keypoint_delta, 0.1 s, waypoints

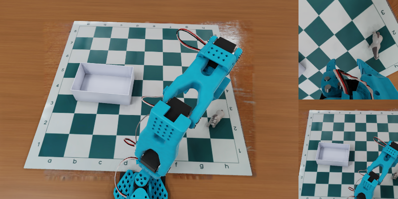R 112 392 257, -4 100 1, 78 4 -63, 38. Camera 476, 1 84 54, 100 -2 0

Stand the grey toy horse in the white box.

R513499495501500507502500495
